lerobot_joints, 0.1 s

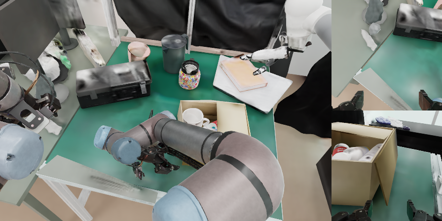R joints 126 -57 94 -90 -132 -46, 435 -37 79, 4 -79 -61, -99 -10 6, 60. L joints 73 -117 112 -104 -81 142, 410 359 371, 35 5 -94, 37 -93 9, 87. Camera 0 -1 892, 65 0 -76, 0 -100 0
{"right_j1.pos": 126.4, "right_j2.pos": -57.2, "right_j3.pos": 93.6, "right_j4.pos": -90.0, "right_j5.pos": -131.6, "right_j6.pos": -45.9, "right_grip.pos": 68, "left_j1.pos": 72.9, "left_j2.pos": -117.4, "left_j3.pos": 112.4, "left_j4.pos": -104.4, "left_j5.pos": -81.3, "left_j6.pos": 142.2, "left_grip.pos": 100}

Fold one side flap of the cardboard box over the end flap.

{"right_j1.pos": 127.6, "right_j2.pos": -54.9, "right_j3.pos": 94.1, "right_j4.pos": -88.6, "right_j5.pos": -133.5, "right_j6.pos": -48.7, "right_grip.pos": 69, "left_j1.pos": 72.9, "left_j2.pos": -117.4, "left_j3.pos": 112.4, "left_j4.pos": -104.4, "left_j5.pos": -81.3, "left_j6.pos": 142.2, "left_grip.pos": 100}
